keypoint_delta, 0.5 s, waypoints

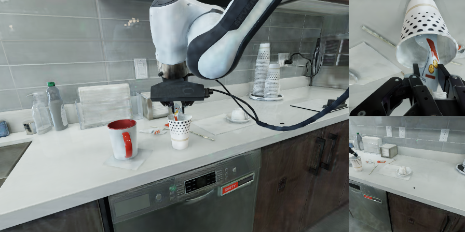R 8 171 598, 5 83 55, -100 1 9, 30. Camera 310, -1 31 95, 100 4 0

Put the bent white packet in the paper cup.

R502534499512502497482502498
